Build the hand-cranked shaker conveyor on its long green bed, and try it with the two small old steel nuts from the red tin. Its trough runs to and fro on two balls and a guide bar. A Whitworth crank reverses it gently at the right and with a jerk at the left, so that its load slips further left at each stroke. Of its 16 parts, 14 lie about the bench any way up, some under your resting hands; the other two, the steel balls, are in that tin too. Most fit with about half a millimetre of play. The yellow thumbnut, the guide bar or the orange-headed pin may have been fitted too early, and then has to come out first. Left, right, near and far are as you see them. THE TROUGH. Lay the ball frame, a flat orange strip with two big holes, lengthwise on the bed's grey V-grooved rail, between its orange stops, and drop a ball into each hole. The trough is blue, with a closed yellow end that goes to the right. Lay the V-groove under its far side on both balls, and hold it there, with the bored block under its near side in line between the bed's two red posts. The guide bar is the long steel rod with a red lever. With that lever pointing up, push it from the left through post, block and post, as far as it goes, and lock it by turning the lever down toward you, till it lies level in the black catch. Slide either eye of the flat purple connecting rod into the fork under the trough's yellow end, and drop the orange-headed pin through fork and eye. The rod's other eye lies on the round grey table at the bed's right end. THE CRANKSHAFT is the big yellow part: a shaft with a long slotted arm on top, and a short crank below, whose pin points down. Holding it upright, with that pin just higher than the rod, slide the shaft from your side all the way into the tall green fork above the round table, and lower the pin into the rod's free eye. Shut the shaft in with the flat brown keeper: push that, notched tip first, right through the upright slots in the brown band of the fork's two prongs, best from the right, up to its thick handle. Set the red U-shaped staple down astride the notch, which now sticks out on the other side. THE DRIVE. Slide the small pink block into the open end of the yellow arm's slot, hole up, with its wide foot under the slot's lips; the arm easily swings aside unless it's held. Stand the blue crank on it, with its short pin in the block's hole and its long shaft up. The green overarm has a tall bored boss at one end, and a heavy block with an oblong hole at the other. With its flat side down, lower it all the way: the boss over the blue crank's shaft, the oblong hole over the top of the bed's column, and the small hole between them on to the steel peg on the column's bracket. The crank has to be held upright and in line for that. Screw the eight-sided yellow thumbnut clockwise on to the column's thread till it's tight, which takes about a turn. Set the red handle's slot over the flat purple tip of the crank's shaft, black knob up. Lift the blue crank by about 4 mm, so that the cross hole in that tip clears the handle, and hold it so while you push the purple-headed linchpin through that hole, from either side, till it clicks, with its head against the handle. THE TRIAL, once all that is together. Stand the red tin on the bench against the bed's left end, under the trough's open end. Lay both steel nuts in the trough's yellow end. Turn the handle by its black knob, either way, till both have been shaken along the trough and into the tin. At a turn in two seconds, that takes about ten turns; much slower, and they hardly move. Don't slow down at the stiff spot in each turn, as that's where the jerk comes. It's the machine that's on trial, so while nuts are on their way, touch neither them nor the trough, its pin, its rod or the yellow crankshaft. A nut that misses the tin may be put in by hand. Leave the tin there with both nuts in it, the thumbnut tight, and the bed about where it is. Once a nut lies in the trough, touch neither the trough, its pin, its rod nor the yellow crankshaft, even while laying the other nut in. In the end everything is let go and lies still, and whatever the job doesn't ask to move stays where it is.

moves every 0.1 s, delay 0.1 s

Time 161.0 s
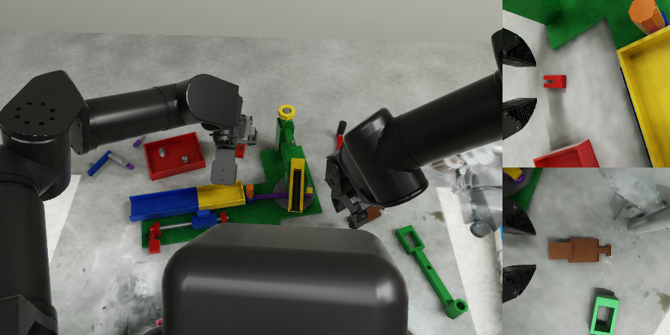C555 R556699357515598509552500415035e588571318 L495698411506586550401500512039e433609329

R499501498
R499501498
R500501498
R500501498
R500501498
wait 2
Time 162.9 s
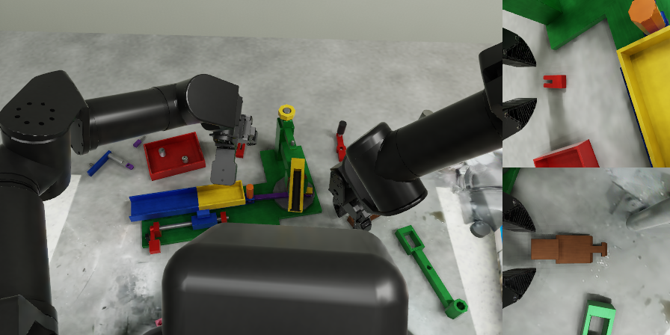C555 R560710359515598509553499415043e589579321 L495698411506586550401500512039e433609329

R501508502500500500470
R501503502500500500470
R500500502500500500477
R500500502500500500489
R501500501500500500489
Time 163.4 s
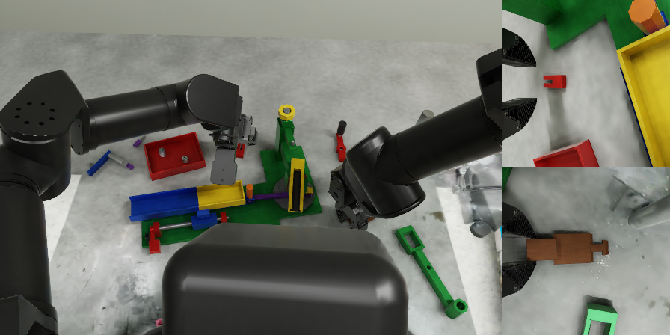C555 R560712359515599508553499415026e590580321 L495698411506586550401500512039e433609329

R501500501500500500489
R500490501
R500481501
R500466502
R499456501
R498453503
R498455503
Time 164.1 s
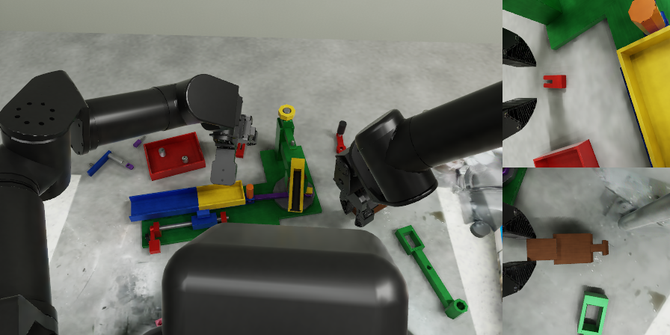C555 R561699359515599507552498415026e592573317 L495698411506586550401500512039e433609329

R498472502
R498489502
R499498499
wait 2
R501499496499502501490e502500499
R503501486495507503490e509502497
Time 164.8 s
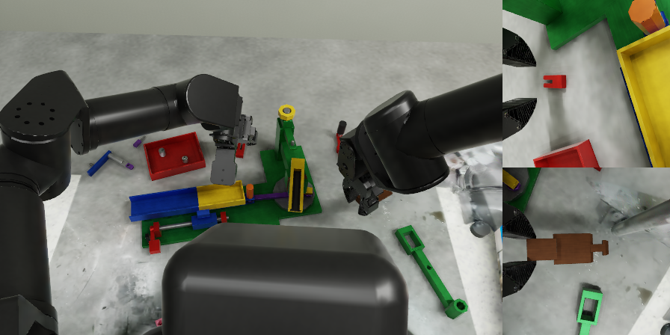C555 R560690359515599508552499415026e595566313 L495698411506586550401500512039e433609329

R505503473489513506490e518506495
R503503461484518509490e526510492
R498501452480523513490e533513488
R489495447476526517490e537516484
R480486446474527520490e540519480
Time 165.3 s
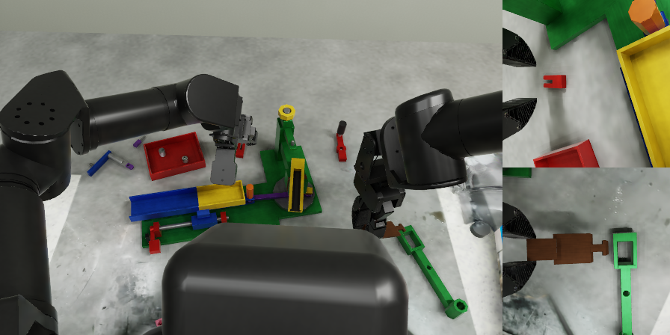C555 R560690339496598479526480405026e606570308 L495698411506586550401500512039e433609329

R472476450473527523490e540522476
R466464457473527526490e539523473
R464454469474525528490e536524471
R467447481476523529490e532524470
R474444492479521528490e527523471
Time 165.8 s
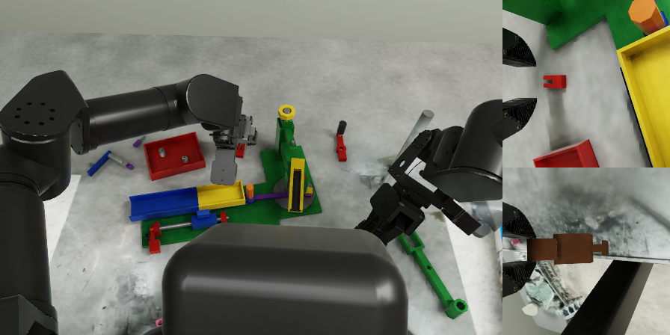C555 R543672317439564452502441419026e624581295 L495698411506586550401500512039e433609329

R482446500483518525490e523521472
R489452505487514522490e517518476
R495463506490511517490e512513482
R498478505494507510490e507508489
R500492503498503504490e503503495
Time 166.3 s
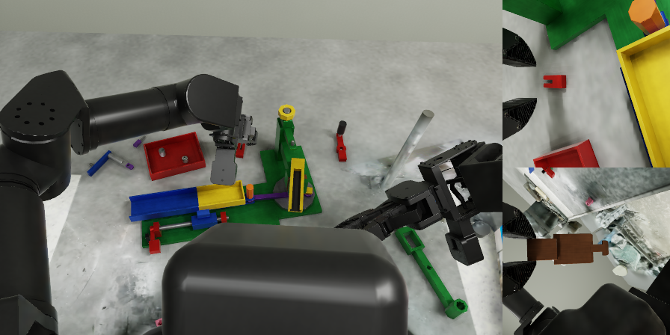C555 R535648317410521462510424436026e634590284 L495698411506586550401500512039e433609329

R500498501
hold
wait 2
R499499502e499500501
R494495505498503504490e499502503
R487490511495506509490e499506505
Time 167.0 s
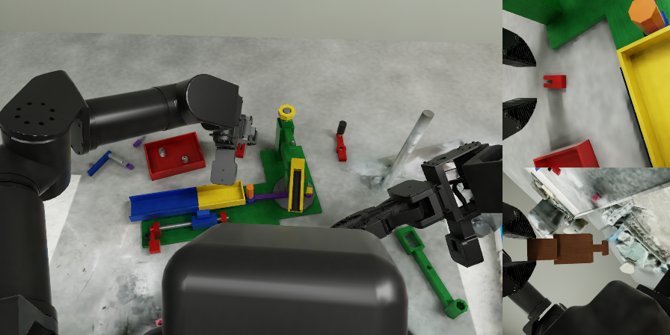C555 R534646318409518463511424436026e634591283 L495698411506586550401500512039e433609329

R483489518492510512490e498510507
R481487527490514514490e497513509
R483488537488517516490e497516509
R487492547487521516490e497520510
R494500557485525516490e497523508
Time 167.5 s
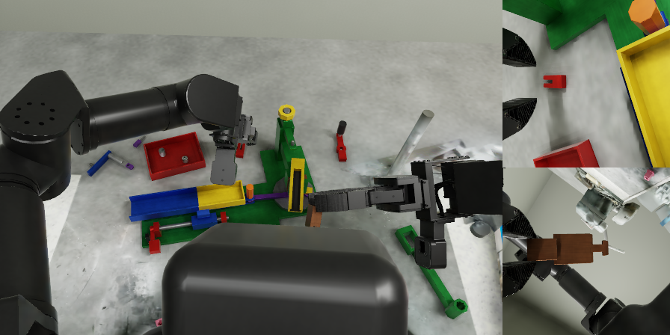C555 R526638332402489486517418445026e633597286 L495698411506586550401500512039e433609329

R504510564483528515490e496525508
R514524568482530512490e496526506
R525538567481531509490e496528504
R535552563480531507490e496528502
R543564554479531505490e496528501
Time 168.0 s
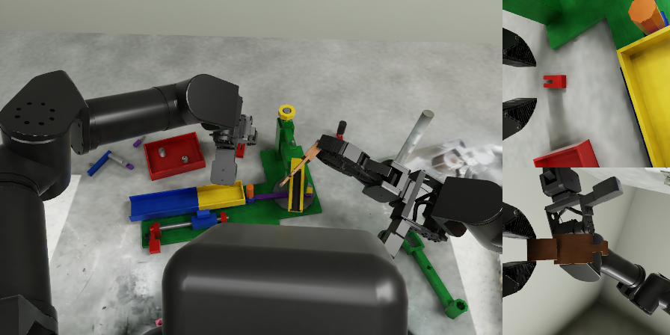C555 R534647368415471545513408463026e631609289 L495698411506586550401500512039e433609329

R546572542479529502490e496526498
R547574528480526500490e496524497
R545570517482523499490e497521496
R538562507485518498490e497518496
R528547501489513498490e498513497
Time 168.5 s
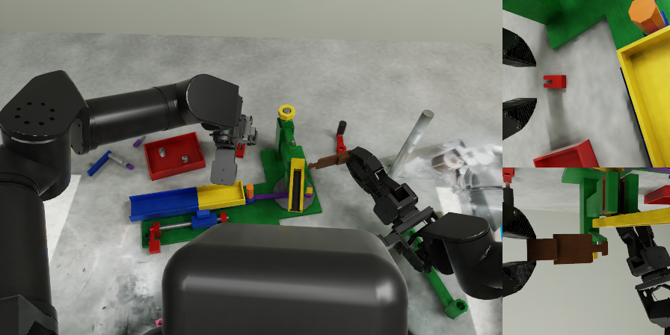C555 R559681385449491586504400492026e630620288 L495698411506586550401500512039e433609329

R517529499493507499490e499508498
R505512499497502500490e499503499
R500503500
hold
hold
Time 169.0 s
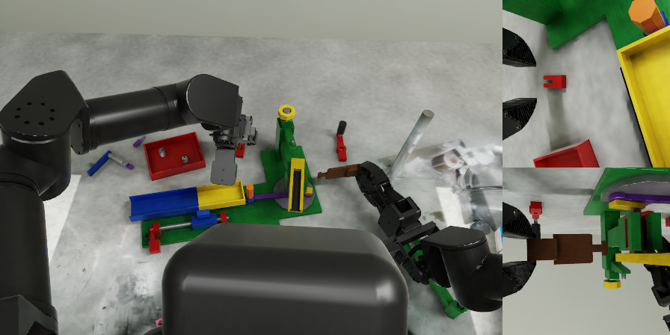C555 R565691385457499590503400501026e629623288 L495698411506586550401500512039e433609329

hold
R497503499
R495506499
R494507498
R493507498
R493507498
R493507499
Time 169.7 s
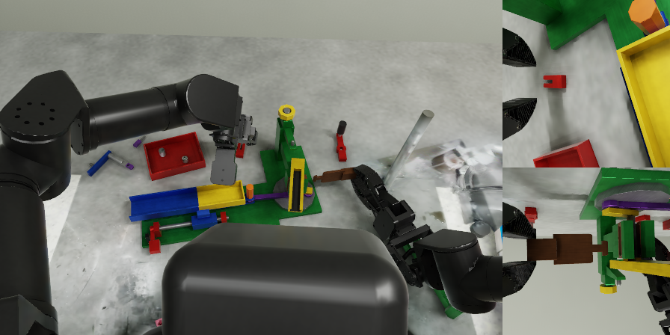C555 R563693384457499590503400501026e627625289 L495698411506586550401500512039e433609329

R493506499
R492504498500499499490
R491502498
R490501497
R488500496
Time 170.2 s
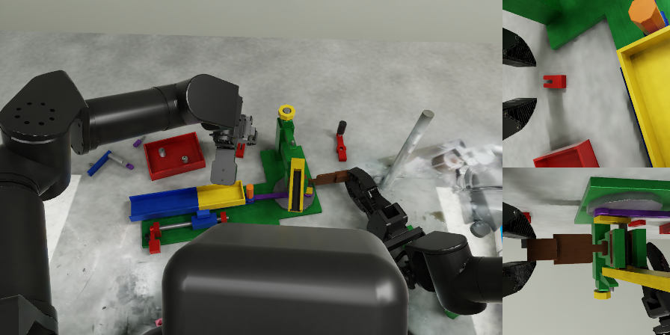C555 R559695384457500590502400500026e626627291 L495698411506586550401500512039e433609329

R488500497
R488500497
R488500497
R489500497
R489500497
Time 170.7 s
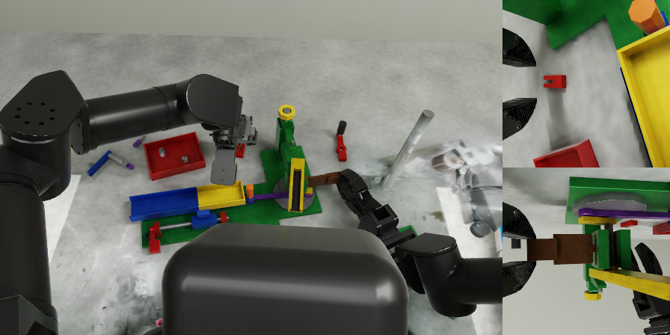C555 R554696383457500590502400500026e624628292 L495698411506586550401500512039e433609329

R489500497
R489500497
R491500497
R492500497
R491500497
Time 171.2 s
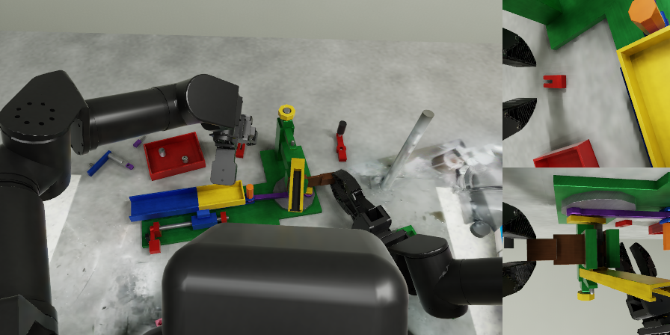C555 R551696382457500590501400500026e623629293 L495698411506586550401500512039e433609329

R489500497
R487500496
R485500496
R500500500500500500490
hold
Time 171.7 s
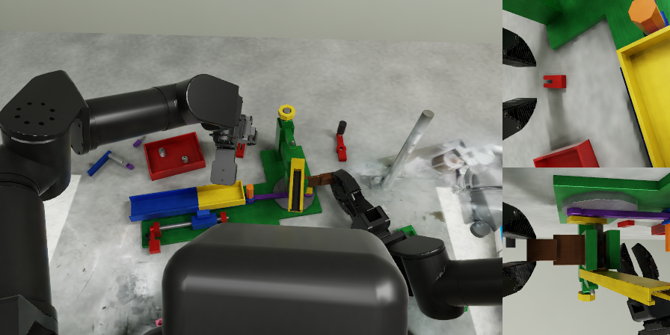C555 R551696382459499591501400500026e623630294 L495698411506586550401500512039e433609329

hold
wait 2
R495500498500499501490
R492500497499497502490
R492500497499497502490
R490499497
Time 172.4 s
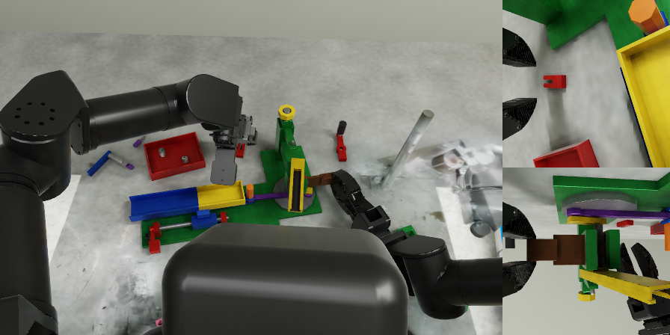C555 R551696382458500591501400500026e623630293 L495698411506586550401500512039e433609329

R487499496
R486499496
R484499495
R483500495
R500500500500500500490
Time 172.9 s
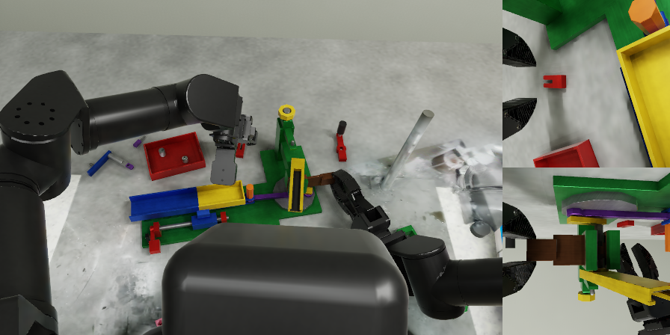C555 R551696382458499591501400500026e623630294 L495698411506586550401500512039e433609329

hold
hold
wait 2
R495500498499499501490
R492500497499498502490
R492500497499498502490
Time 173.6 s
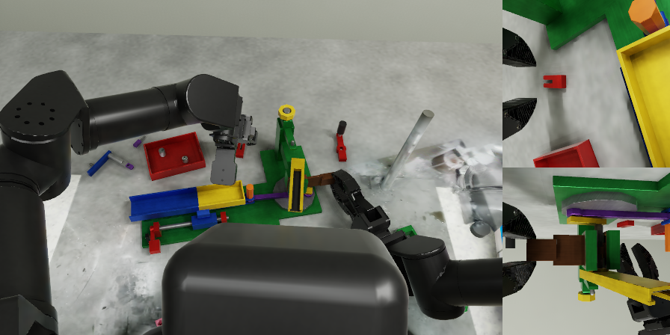C555 R551696382458500591501400500026e623630294 L495698411506586550401500512039e433609329

R490499497
R487499496
R486499496
R484499495
R483499495499497501490
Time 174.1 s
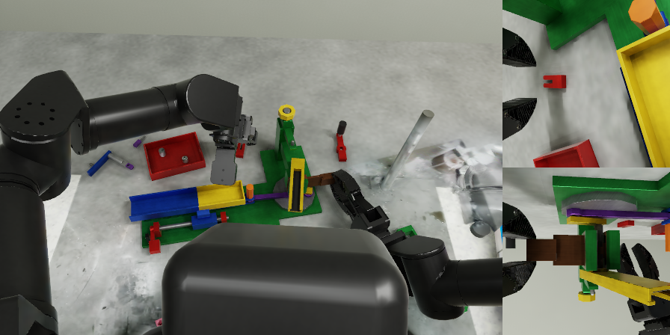C555 R551696382459500591501400500026e622630294 L495698411506586550401500512039e433609329

R481499495499497502490
R480499495499497502490
R479499494499497502490
R500500500500500500490
hold
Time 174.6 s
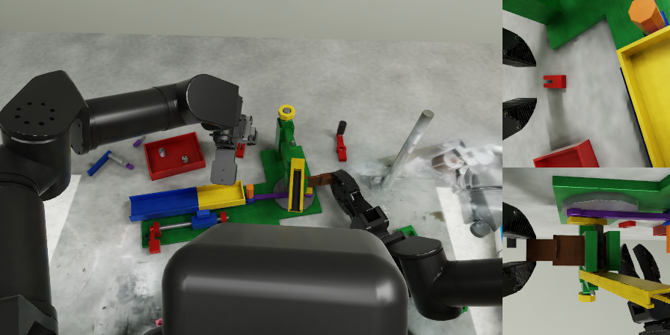C555 R551696382460500591500400500026e622630294 L495698411506586550401500512039e433609329

hold
R498500500
R498500500
R497499499
R496498497499500500490
R494499497
R491499498
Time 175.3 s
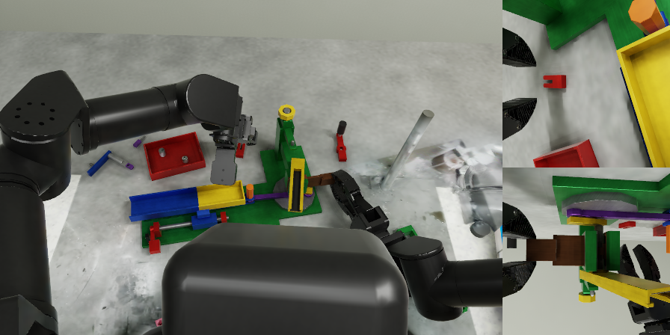C555 R551696382460500592500400500026e622630294 L495698411506586550401500512039e433609329

R490500498
R488500497
R486500497
R484500496
R484500496
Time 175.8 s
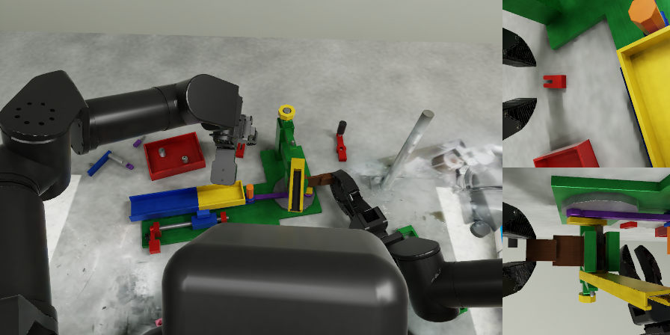C555 R551696382461500592499400499026e622631294 L495698411506586550401500512039e433609329

R483500496499498501490
R481500495498497502490
R480500495498497502490
R479500495498497502490
R478500495498497502490
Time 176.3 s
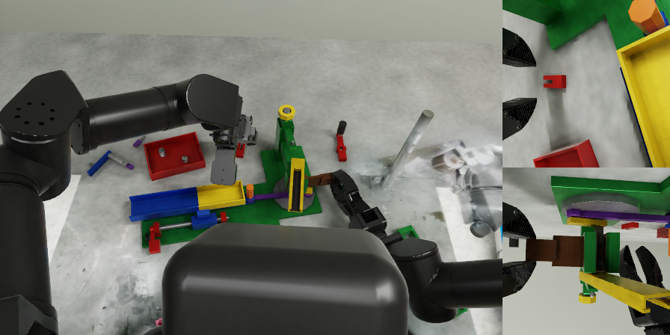C555 R551696382463500593497400499026e622631294 L495698411506586550401500512039e433609329

R477500494498496503490
R476500494498496503490
R500500500500500500490
hold
R498500499
R498500499
R498500500
R499500500
R500500499
R501500499
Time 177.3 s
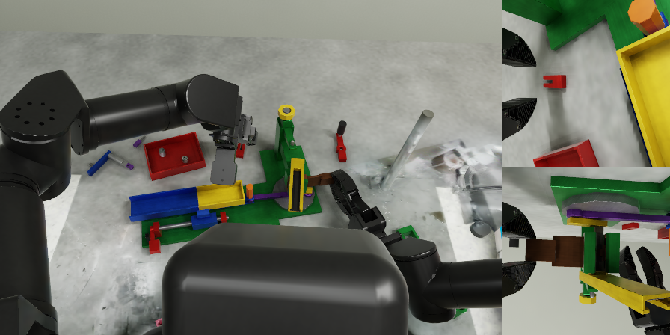C555 R551696382463500593497400499026e621631294 L495698411506586550401500512039e433609329

R502500500499500500490
R502500500
R503500500
R503500500
R503500500
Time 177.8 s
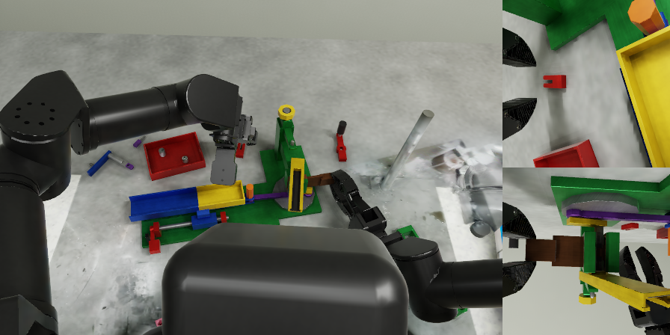C555 R551696382462501593498400500026e622631294 L495698411506586550401500512039e433609329

R502500500
R502500500
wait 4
R498499499499500499490
R496499498
R494499498
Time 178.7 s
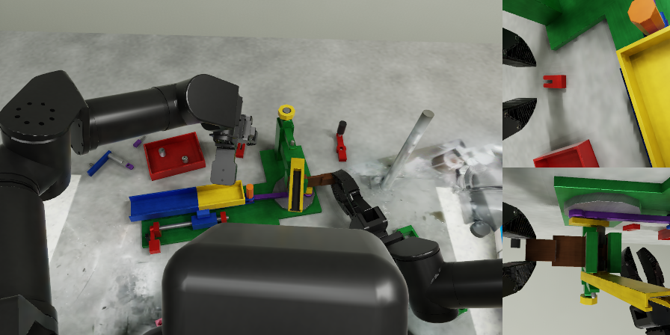C555 R551696382463502593496400501026e622630294 L495698411506586550401500512039e433609329

R492500498
R490500498
R488500497
R487500496
R485500495
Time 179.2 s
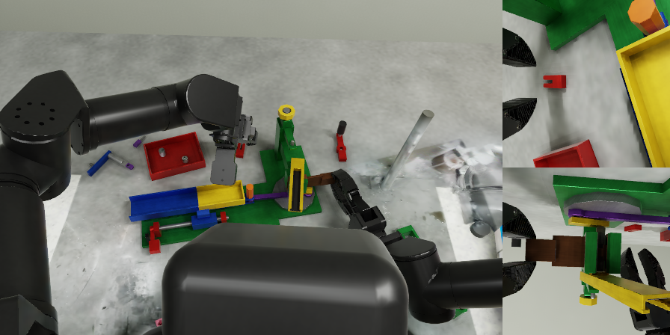C555 R551695382464502593495400500026e622631294 L495698411506586550401500512039e433609329

R485501495499498502490
R483501495499498502490
R482501495499497502490
R481501494498497502490
R480501494498497502490
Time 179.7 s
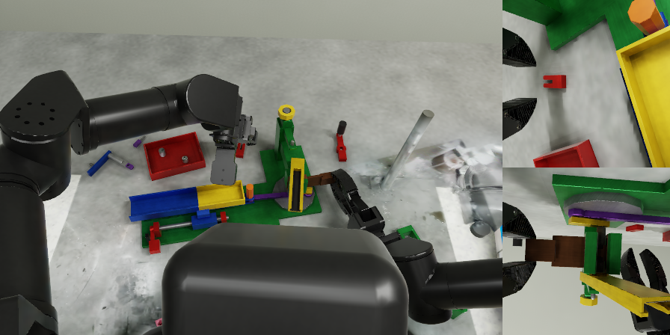C555 R551695383466502594494400500026e621631295 L495698411506586550401500512039e433609329

R479501493498496503490
R478501493498496503490
R477501493498496503490
R476501493498496503490
R500500500500500500490
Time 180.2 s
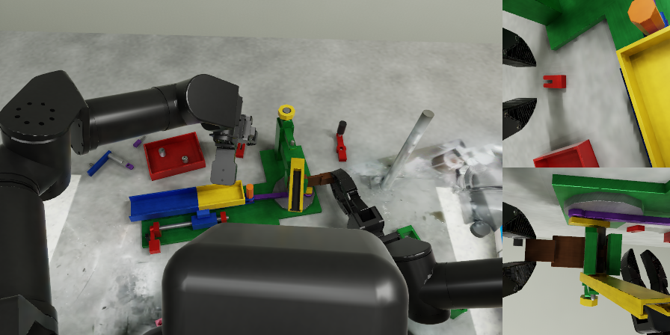C555 R551695383467502594493400500026e621631295 L495698411506586550401500512039e433609329

hold
R498500499
R498500499
R498500500
R498500500
R499501499
R501501499499500501490
hold
R502501500
R503501500500500501490
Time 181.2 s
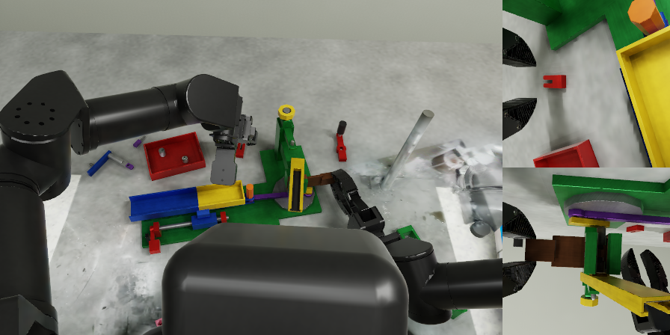C555 R551695382466502594494400501026e621631294 L495698411506586550401500512039e433609329

R503501500
R503501500
R502501500
R502501500
hold
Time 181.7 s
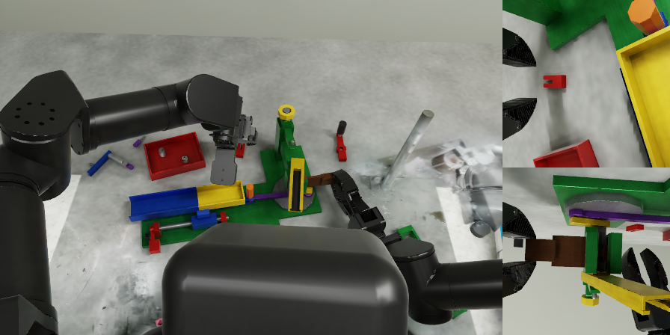C555 R551695382466502594495400500026e621631294 L495698411506586550401500512039e433609329

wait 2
R498501499
R496501498499500500490
R493501497
R491501497
R490501497
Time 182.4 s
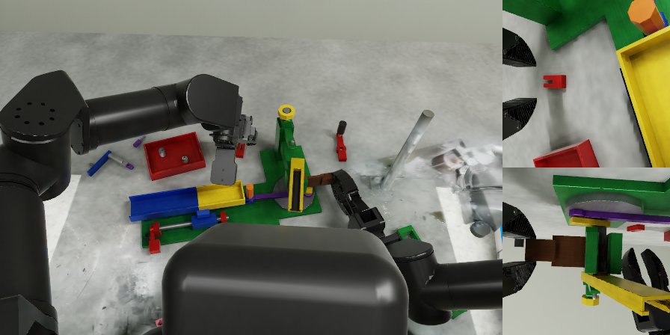C555 R551695382467502594495400500026e621632294 L495698411506586550401500512039e433609329

R489501497
R487501496
R486501495
R486501495
R485501495498498502490
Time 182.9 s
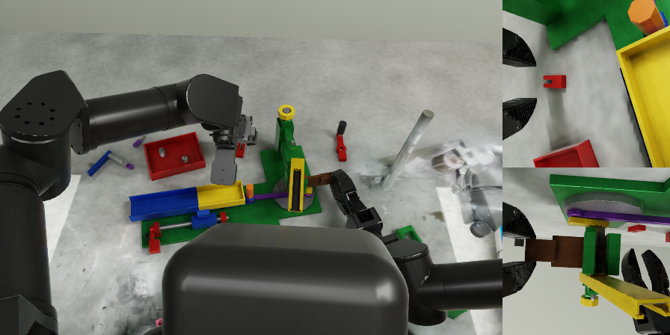C555 R551695382468502595494400500026e620632295 L495698411506586550401500512039e433609329

R483501495498498502490
R482501494499498502490
R481501494499497502490
R480501494498497503490
R479501494498496503490
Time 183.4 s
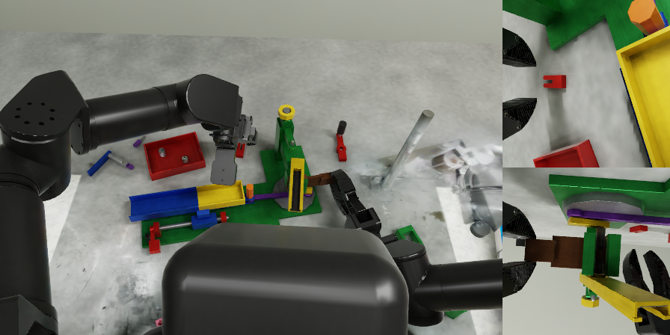C555 R551695382470502595493400500026e620633295 L495698411506586550401500512039e433609329

R478501493498496503490
R500500500500500500490
hold
R498500499
R498500499
R499500499
R500500499
R501500499
R501501500499500501490
R502501500
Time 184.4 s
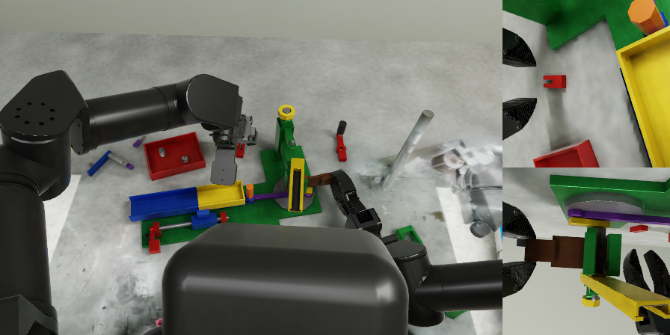C555 R551695382470502595494400500026e620633295 L495698411506586550401500512039e433609329

R502500500
hold
hold
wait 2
R498500499
R495500498500501499490
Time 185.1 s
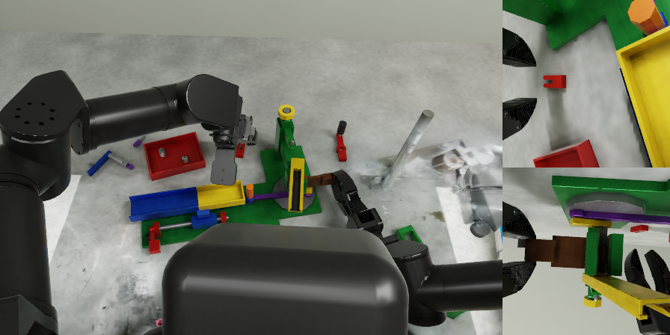C555 R552696382470502595494400501026e620633295 L495698411506586550401500512039e433609329

R493500498
R491500497
R491501497
R489501497
R489501497
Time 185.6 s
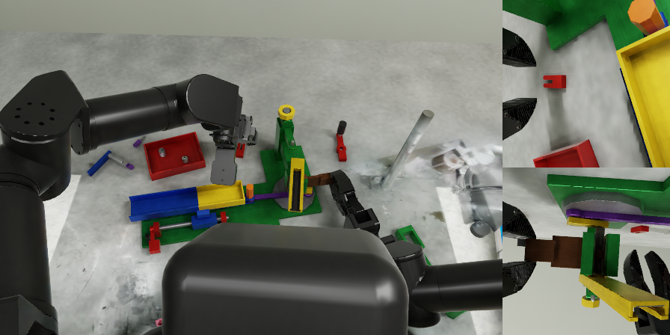C555 R551695382472502596492400500026e619634295 L495698411506586550401500512039e433609329

R488501496
R488501496
R486501496498498502490
R484501495498498502490
R483501495499497502490
